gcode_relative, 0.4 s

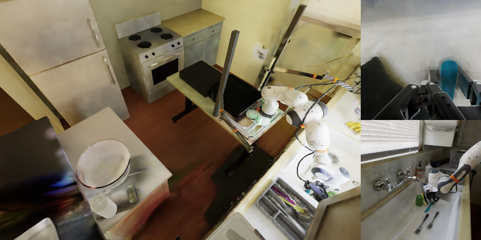R 599 -244 13, -1 -14 -99, -100 9 0, 36. Camera 283 -1214 1348, -49 39 -78, 63 78 0

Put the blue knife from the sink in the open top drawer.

G91 G1 X-0.4 Y0.2 Z0.2 A-0.3 B0.1 C0.0 S0.1
